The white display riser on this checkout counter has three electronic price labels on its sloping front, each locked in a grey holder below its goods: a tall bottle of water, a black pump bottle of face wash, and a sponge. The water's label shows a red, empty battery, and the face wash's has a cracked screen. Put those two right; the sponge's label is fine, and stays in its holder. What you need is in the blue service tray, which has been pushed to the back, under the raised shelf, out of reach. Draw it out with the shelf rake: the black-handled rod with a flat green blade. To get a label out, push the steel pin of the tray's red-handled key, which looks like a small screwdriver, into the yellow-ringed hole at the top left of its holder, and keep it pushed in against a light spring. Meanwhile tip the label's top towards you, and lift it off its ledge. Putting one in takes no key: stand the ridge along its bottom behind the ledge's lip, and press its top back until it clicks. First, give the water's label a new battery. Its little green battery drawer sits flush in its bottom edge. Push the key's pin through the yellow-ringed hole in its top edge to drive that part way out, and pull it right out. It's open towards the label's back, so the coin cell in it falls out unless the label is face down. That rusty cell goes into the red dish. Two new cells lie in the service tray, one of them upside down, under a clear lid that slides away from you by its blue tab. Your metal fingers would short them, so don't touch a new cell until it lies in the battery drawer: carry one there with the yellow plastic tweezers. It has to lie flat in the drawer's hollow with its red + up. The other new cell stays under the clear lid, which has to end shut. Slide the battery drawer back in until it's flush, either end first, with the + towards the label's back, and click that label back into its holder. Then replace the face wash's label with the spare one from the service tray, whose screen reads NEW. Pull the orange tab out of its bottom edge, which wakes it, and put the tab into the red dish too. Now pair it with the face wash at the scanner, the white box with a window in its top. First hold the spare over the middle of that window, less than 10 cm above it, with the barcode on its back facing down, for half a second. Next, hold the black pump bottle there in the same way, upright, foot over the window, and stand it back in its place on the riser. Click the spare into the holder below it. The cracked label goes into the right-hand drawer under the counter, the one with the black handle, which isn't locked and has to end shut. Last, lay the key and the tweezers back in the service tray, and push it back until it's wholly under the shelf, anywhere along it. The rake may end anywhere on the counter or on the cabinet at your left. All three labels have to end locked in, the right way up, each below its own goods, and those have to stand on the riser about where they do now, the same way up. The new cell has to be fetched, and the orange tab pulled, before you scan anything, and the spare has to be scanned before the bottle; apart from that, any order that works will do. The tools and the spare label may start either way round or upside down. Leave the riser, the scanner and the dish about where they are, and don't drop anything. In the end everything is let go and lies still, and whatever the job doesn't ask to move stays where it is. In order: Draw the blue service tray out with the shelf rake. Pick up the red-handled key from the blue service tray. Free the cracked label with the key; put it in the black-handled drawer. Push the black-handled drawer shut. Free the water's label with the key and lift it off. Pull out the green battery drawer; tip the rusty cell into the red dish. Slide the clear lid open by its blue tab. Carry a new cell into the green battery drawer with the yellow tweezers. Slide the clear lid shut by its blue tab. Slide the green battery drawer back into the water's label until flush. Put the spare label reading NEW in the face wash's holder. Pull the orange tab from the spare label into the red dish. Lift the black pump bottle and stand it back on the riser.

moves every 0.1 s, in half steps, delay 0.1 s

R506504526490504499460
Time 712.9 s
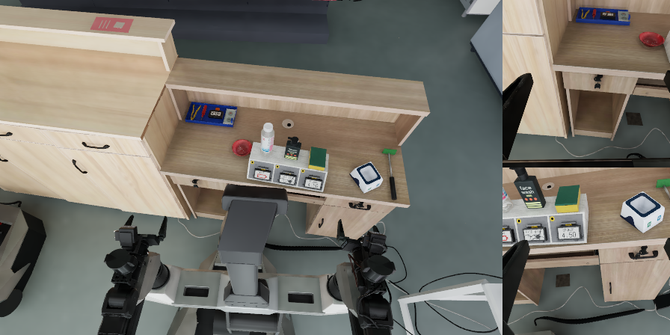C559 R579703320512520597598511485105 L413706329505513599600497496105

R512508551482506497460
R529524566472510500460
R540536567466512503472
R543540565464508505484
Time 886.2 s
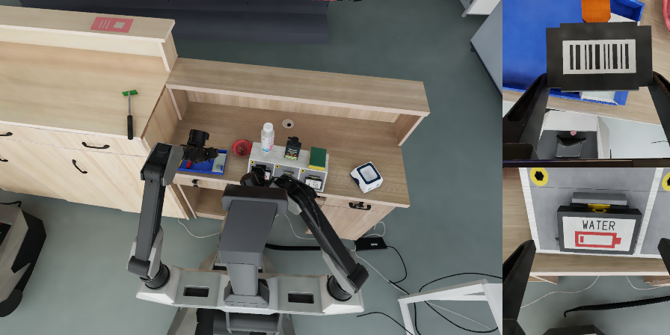C559 R507759395510553584599499489095 L450755417517586548595473514076

R503444512515466507500 L543458480480486476490
R505448512514466505500 L540460479478486476490
R507448511516466505500 L540460479478484476490
R507452509516466505500 L540460479478484476490
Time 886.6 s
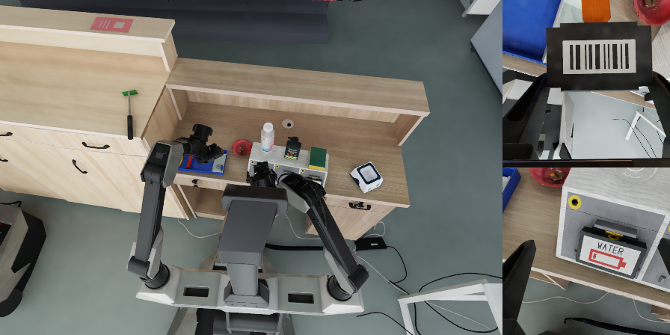C559 R505748396482543589598502519095 L458747412529589535585460533076

R509454509516466505500 L542460478478486476490
R507456509516466505500 L540460479480484476490
R509456509518468505500 L541458481480484476490
R507456507518468503500 L541458481478486476490
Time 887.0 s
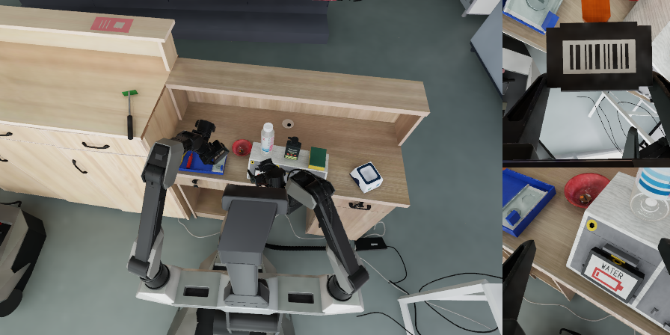C559 R505741397458532585590501544095 L466740407540588525572453550076

R506458503518468503500 L543458482478484476490
R506458503518468505500 L541460483476484476490
R506460503518468505500 L542462478476486476490
R508460503520468504500 L541462483476486478490
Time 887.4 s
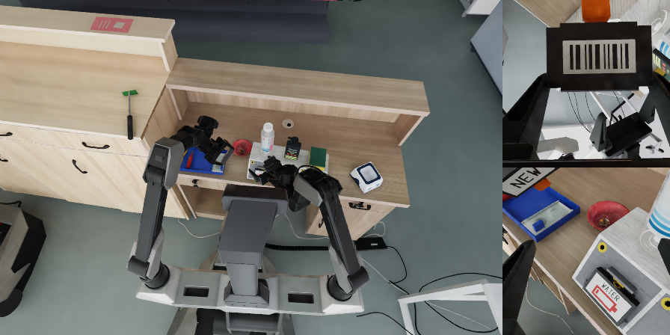C559 R504734396438522575576496564095 L474732403552584516556451567076

R506458503522468504500 L541462483476486478490
R506460503522470504500 L543458484476486476490
R506460502520470504500 L543460482474486476490
R506464500520468504500 L541458483474486478490
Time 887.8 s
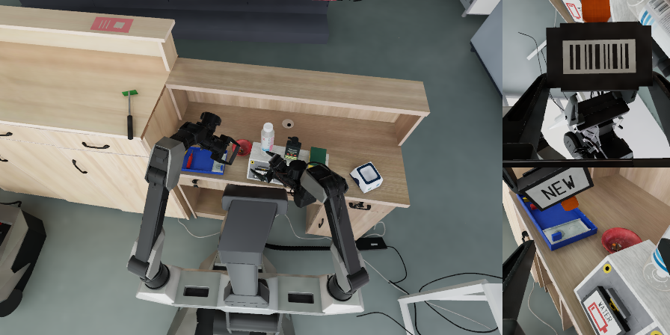C559 R504727395421511560559488580095 L482723400564576509540457581076

R506466502520468504500 L541458483474488478490
R508468501520470502500 L535464485478490482490
R508468501522470502500 L529470488481492486490
R508472499520468502500 L519480490487496491490
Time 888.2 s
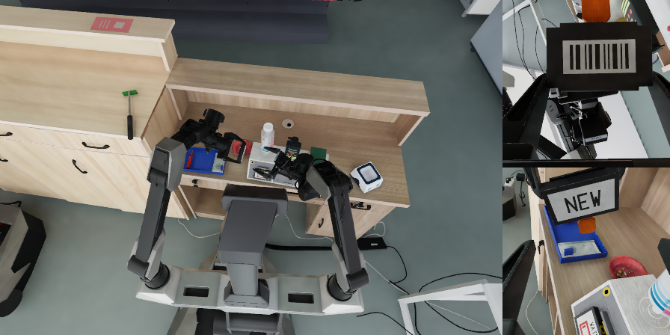C559 R504720393409501541539477589095 L489716397573569503528467590076

R508474499520470502500 L512488495493498493490
R498486504512484501500 L506496498
R489496509504494502500
R482502505
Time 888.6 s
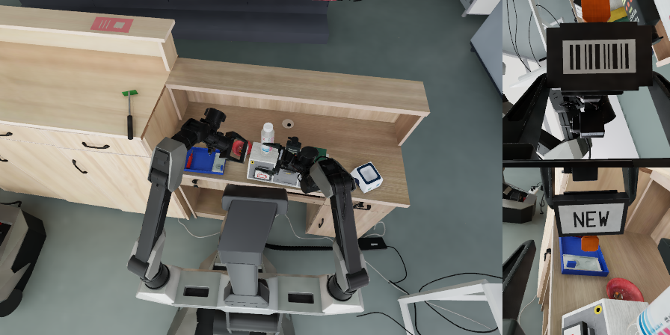C559 R504716394404497529528469591095 L490715396574567502526469591076

R482502503
R480502502
R480500502502496500500
R480500502
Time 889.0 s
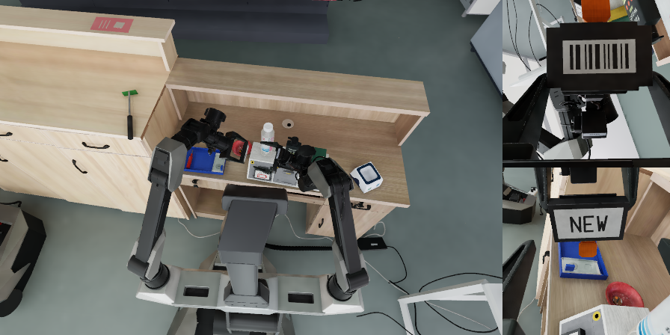C559 R501716395404497528527469591095 L491714396575566502526469591076

R486500501
R492502499
R496502498
hold
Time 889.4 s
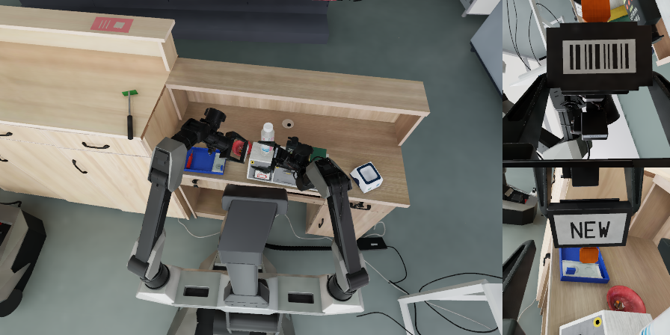C559 R500716395404497527527469591095 L491714396575566501526469591076

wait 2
R480506504
R468510507
R466514505500496498500
R470512502
R476506504
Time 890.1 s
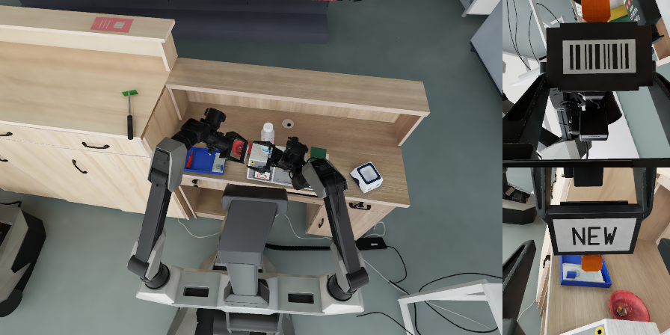C559 R494718396403497526525468591095 L491714396575566501526469591076

R480502504
R486502503
R486502503
R486502503
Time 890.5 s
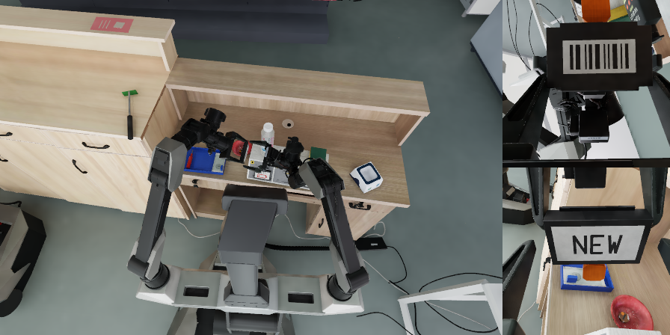C559 R491718397403497526525468591095 L491714396575566501526469591076

R484500503
R484502503
R490502501500500500460
R496502498498500500460
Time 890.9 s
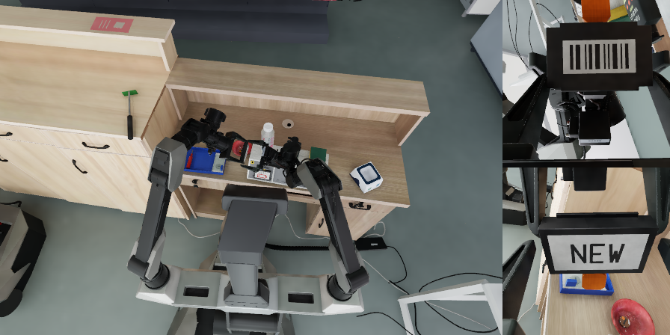C559 R489718398403497526525468591083 L491714396575566501526469591076

R500500500498500500460
R500500500500500500460
R500500500500500500460
R500500500500500500460
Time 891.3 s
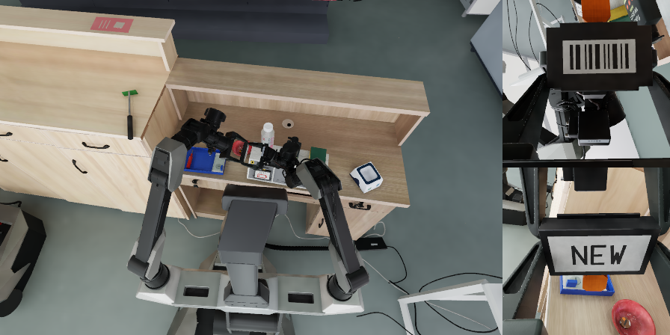C559 R489718398403497526525468591075 L491714396575566501526469591076

hold
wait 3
L500500500500500500514
L500500500500500500513
L500500500500500500512
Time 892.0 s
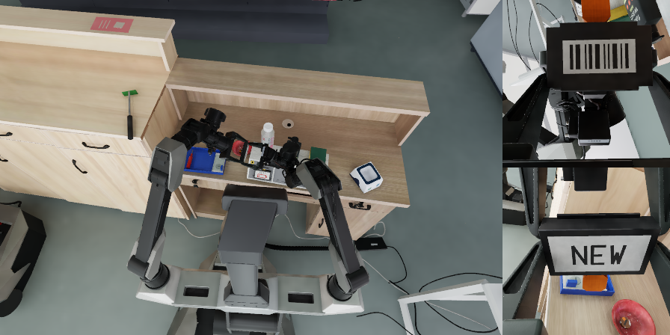C559 R489719398403498526525469592075 L491714396575566501526469591086

hold
hold
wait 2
L482484499
L464466501
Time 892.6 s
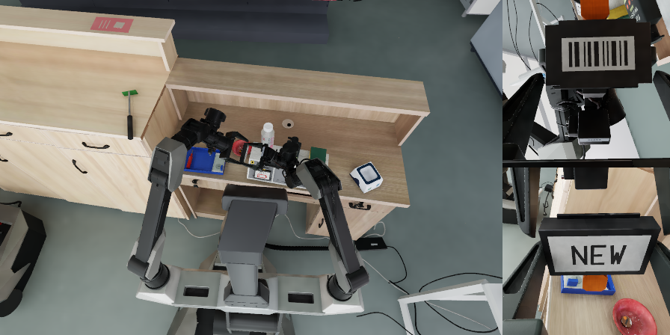C559 R489719398403498526525469592075 L490714395575567500527470592088

L463484513499502490460
L472512522498504480460
L486552521492506477471
L494574521488508475490
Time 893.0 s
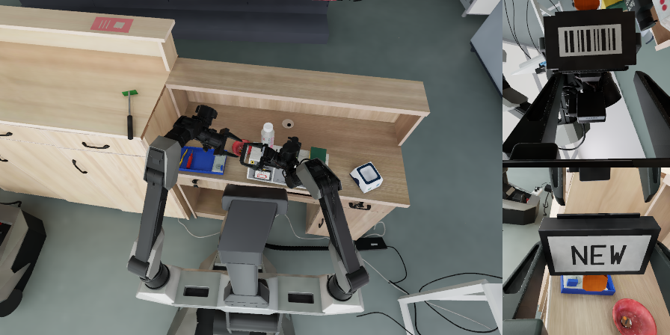C559 R489719398403498526525469592075 L485713398583556497526467591049

L502572520490508477500
L502564520490506479500
L515546509493504489500
L524536502
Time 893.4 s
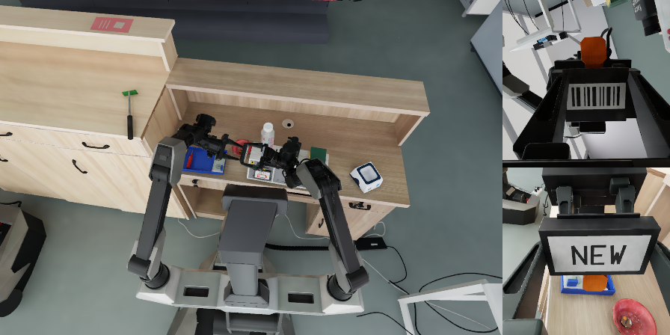C559 R489719398403498526525469592075 L487725401589544489526470592047

L534520497
L539516491
L526512494500502500460
L512510495498502502460
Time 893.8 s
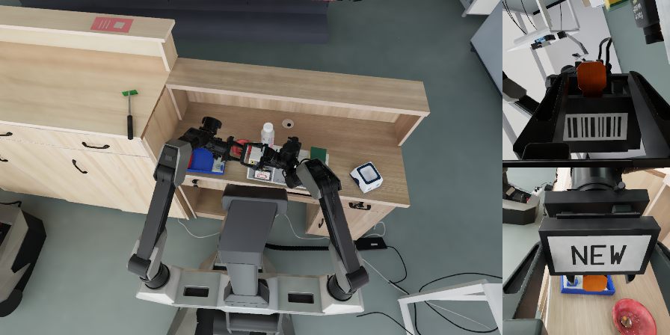C559 R489719398403498526525469592075 L493728401590543489526469591034

L502506498500500502467
L500500500502500500479
L500502500500500500479
L500502500500500500479
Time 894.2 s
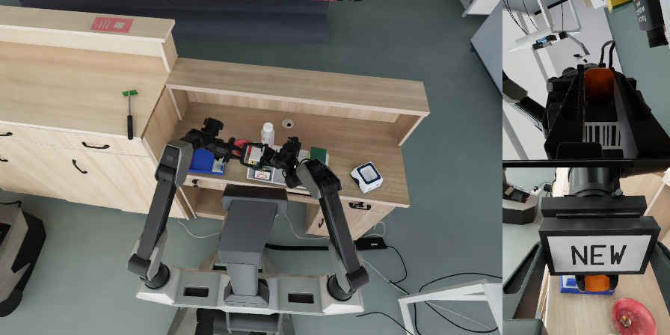C559 R489719398404498526526469591075 L493728401589543489526469591021

L500512506
L501522510
L501530512
L501532512
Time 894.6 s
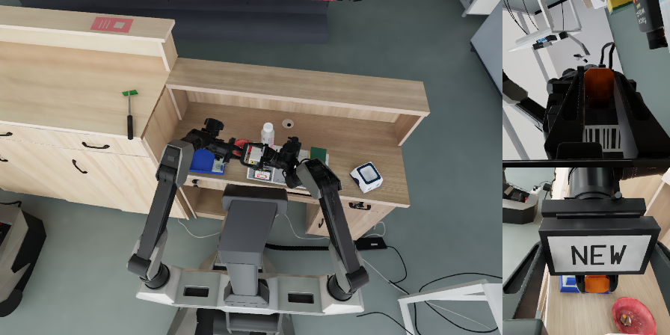C559 R489719398404498526526469592075 L493731401589543488527469591021

L499526510
L499514508
L499510508
L499510508
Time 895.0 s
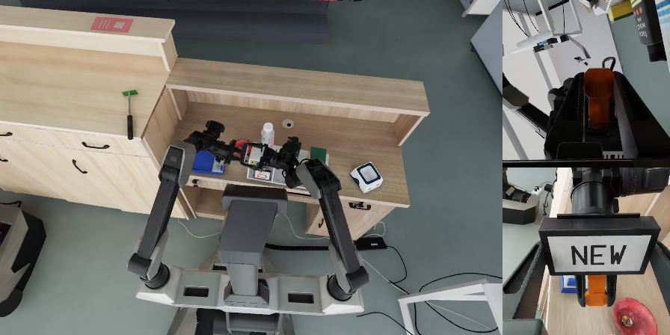C559 R488719398403498526525469592075 L493734402589543488527469591021

L499516508
L497518508
L497514508
L497506506
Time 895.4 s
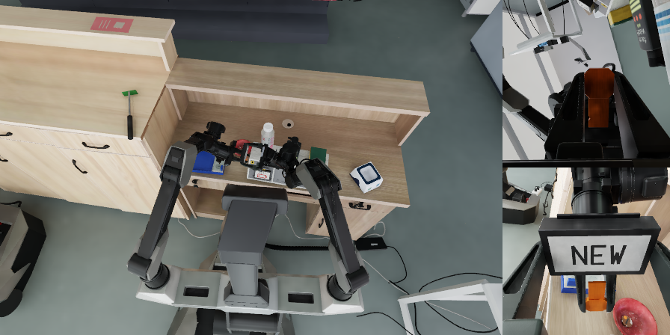C559 R488719398403498526525469592075 L494737403589544488527470591021

L497500506
L496498504
L496500504
L496500504
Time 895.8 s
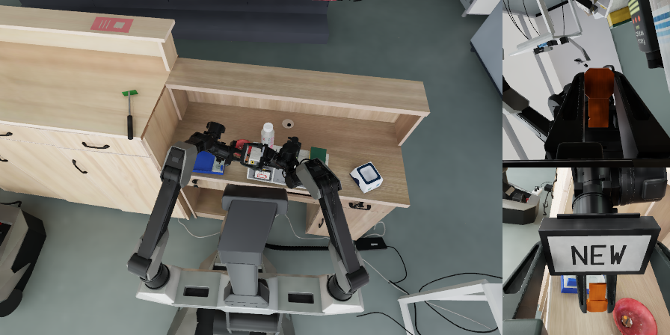C559 R489719398403498526525469592075 L493737403589544489527469591021

L498500504
hold
hold
hold
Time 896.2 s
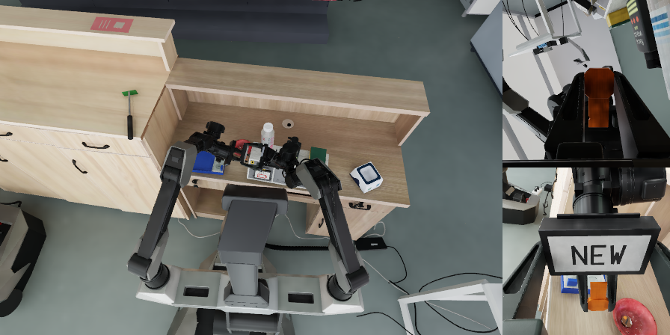C559 R489719398403498526525469592075 L493737404589543489526469591021

hold
R522504502496502494490 L500502502510502503490
R543508507491506489490 L500504504519504507490
R567510509487510483490 L503504508527506510490
R579510510486512481490 L503502508531508512490
R583508505484514481490 L505500508533510509490
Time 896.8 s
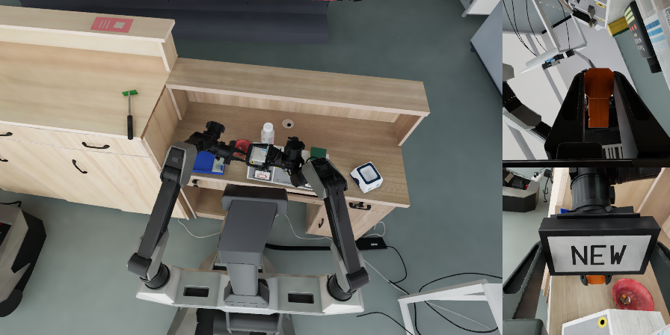C559 R498722398405510530526473593075 L492740406586551494532455584021

R583508503485514483490 L507500507531510510490
R562504503489512487490 L506500505521508508490
R562506503489512487490 L506500505521508508490
R570512498485512485490 L505502508527510510490
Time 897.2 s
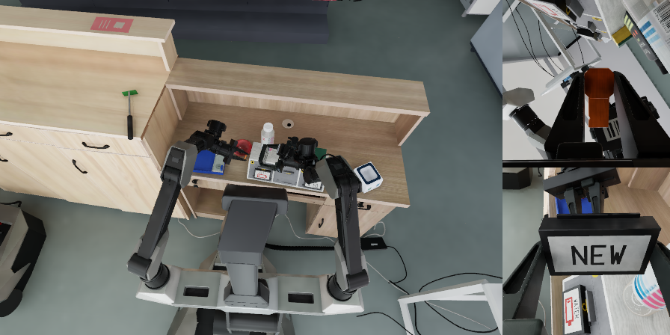C559 R510724398409522535530478593075 L492740408582557499540443572021

R560510497487510487490 L504506504519508507490
R564508499489512487490 L504504504519508507490
R570514496487514485490 L503506510527508510490
R560512497487512489490 L504504506521506508490
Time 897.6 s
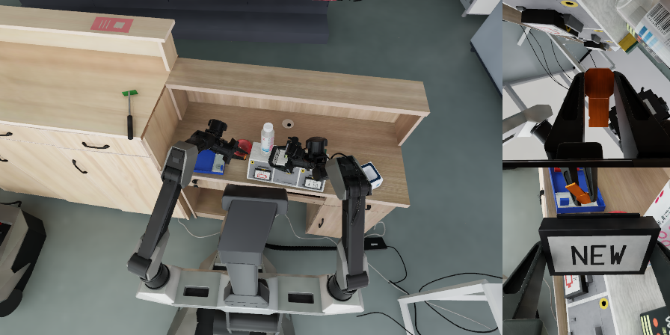C559 R522727398415534539535483592075 L492742410579562505547435559021

R562510501489512489490 L504506504519508510490
R570514500487514485490 L503510508525512512490
R558512503489514489490 L505506508519508508490
R561508505491514489490 L505510508519508508490
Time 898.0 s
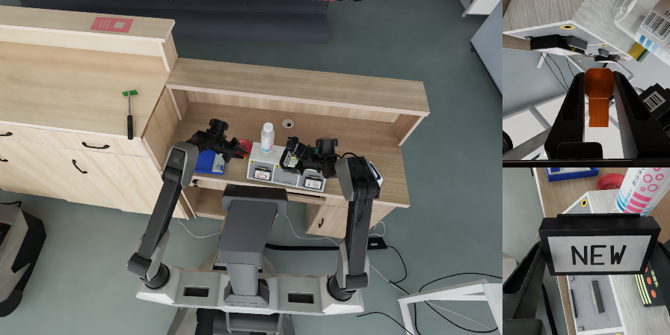C559 R534729398421544543542488590075 L491743412574566510555431547021

R568516500487514485490 L503512512525510512490
R558512501489512489490 L505508510519508508490
R560510503489514489490 L505508510519508508490
R568514502487514487490 L503512514523510512490
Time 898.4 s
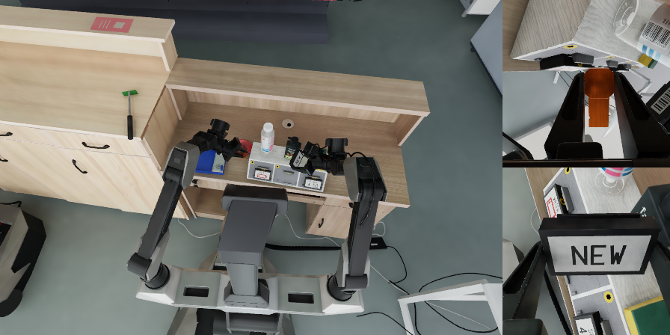C559 R544732398429554545548490587075 L491745415570569516562429533021

R558512501489512489490 L503508510519508508490
R561514505489514489490 L505510512519508508490
R568518502487514485490 L503512516523510512490
R558516503489512489490 L505512512519508510490
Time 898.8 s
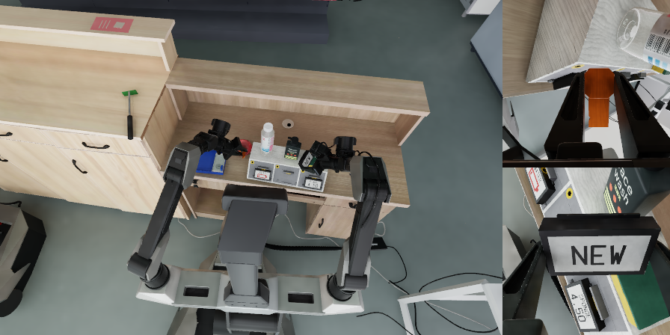C559 R556734398438564546554492584075 L490747419566571523569430518021

R562516503487512489490 L505510514519510508490
R570520500485514485490 L503512518523512512490
R560520501487512489490 L503512516519508508490
R560520501487512489490 L505512516519508508490
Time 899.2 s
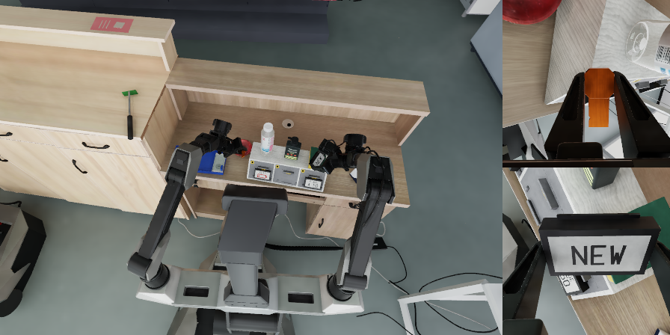C559 R568735399448572546560492580075 L490750422563572530575433504021

R570522498485514487490 L503512518525510512490
R562518501487512489490 L505512514519508510490
R564518499487512489490 L505512512517508509490
R570520498483514487490 L503516518523510512490
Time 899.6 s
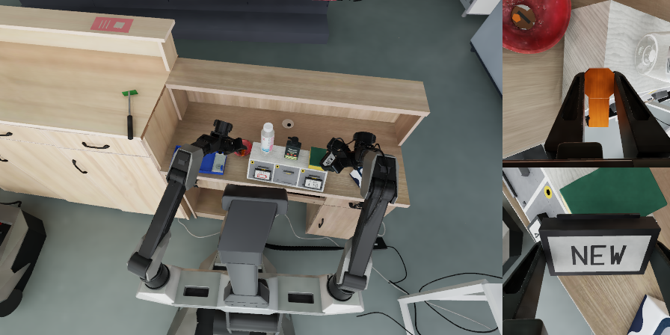C559 R579737399457579544565493576075 L489752426559572537579440490021

R560520499485512489490 L503512516519508510490
R562520501487512489490 L505514514517510511490
R570522496485512487490 L506516520523512512490
R562518497487510489490 L505512518519508508490
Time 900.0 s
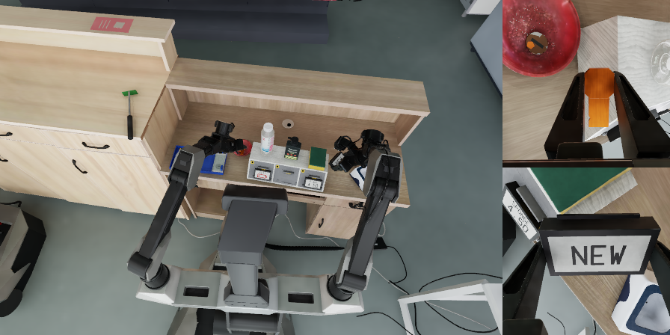C559 R591739400469586540570492571075 L488754431556570544583450475021

R564520497485512489490 L503512518519508508490
R570522494483512487490 L502510522525510512490
R562520497487510489490 L501510518519508508490
R564524495485512489490 L501512516519508508490
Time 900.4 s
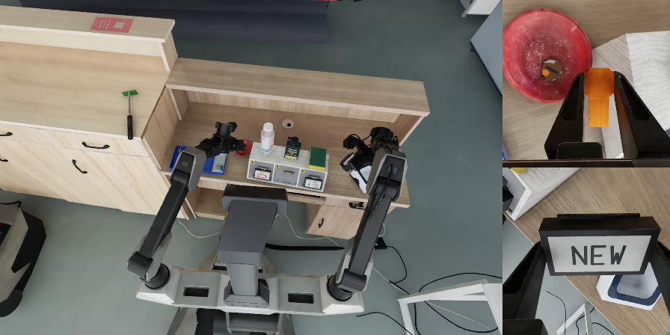C559 R603740400479591536574491566075 L488756435554567551584459464021

R570526494483512485490 L500516520523510512490
R560524497487510489490 L499512518519506510490
R560528495487512489490 L497516516519506512490
R561530491485512487490 L500512520523510512490
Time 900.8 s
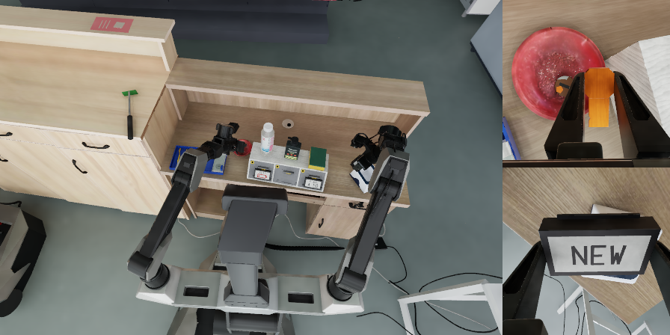C559 R615742399491595529578489562075 L488759439552563557584473454021

R552526494487510491490 L501510516517508509490
R544530494489508493490 L497514514515506509490
R538530495490506495490 L495510518519506510490
R534530493490506495490 L495506516517504509490
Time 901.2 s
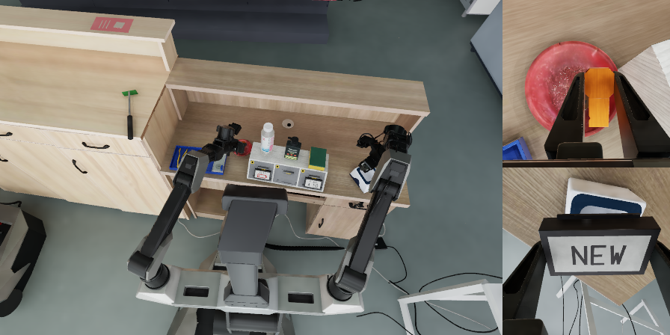C559 R623745399499597524580486558075 L488760442551559562583486446021

R528528494492506497490 L497506512513504507490
R518530495494504498490 L499506508510504505490
R512528495 L499504508510502505490
R510528495 L499504508508502505490
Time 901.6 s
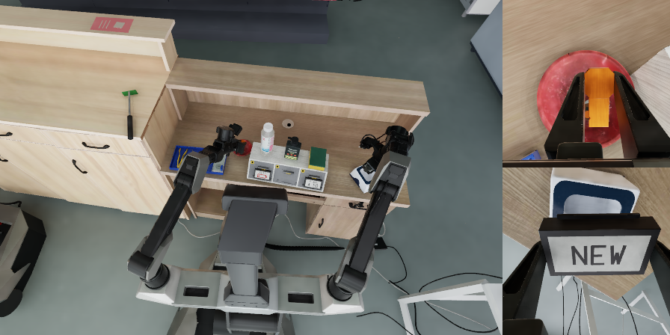C559 R627748399502597522581486556075 L488761444550556566582494443021

R510524497 L498506506506502505490
R510524497 L498508506506502505490
R510526497 L497504506508502505490
R506522496 L498500506506502503490
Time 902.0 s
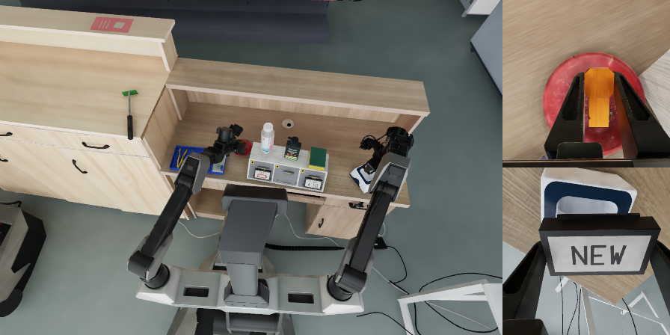C559 R629750400502597523581485556075 L487762445550555567581499441021

R503516494
R502512494
R500508494
R500508494
